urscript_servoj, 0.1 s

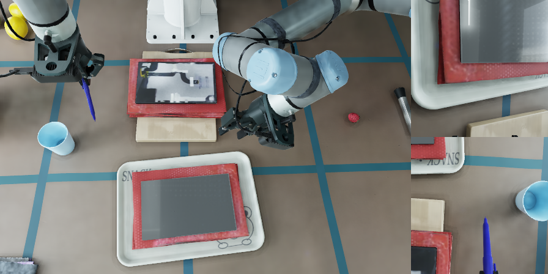R joints 41 -63 119 -113 118 55, 414 -243 198, -4 -3 -100, 1 -100 3, 12. L joints -43 -145 -72 53 -230 100, 525 121 101, 1 -52 -85, 1 -85 52, 61. Camera 850 2 799, -41 7 -91, 6 100 5
servoj([0.7202, -1.1029, 2.0707, -1.9661, 2.0529, 0.9592]) # right
rq_move(221) # right
servoj([-0.7556, -2.5221, -1.2541, 0.9220, -4.0071, 1.7399]) # left
rq_move(79) # left

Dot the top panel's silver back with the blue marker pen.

servoj([0.9236, -1.2131, 2.0401, -1.9296, 2.1923, 0.7609]) # right
rq_move(255) # right
rq_move(80) # left
